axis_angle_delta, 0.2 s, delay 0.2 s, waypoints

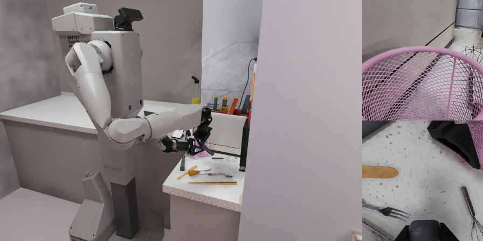R 514 31 144, -9 27 -96, 24 94 24, 24. L 478 172 54, 92 39 -6, 40 -92 0, 82. Camera 803 -1135 717, -31 89 -34, 94 33 0

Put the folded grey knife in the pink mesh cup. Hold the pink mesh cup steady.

right position: -1.3 5.3 3.6; rotation: 0.31 0.76 -0.57 17.8; gripper: 0.0
left position: 0.0 0.0 0.0; rotation: -0.70 0.47 0.54 0.4; gripper: 7.7
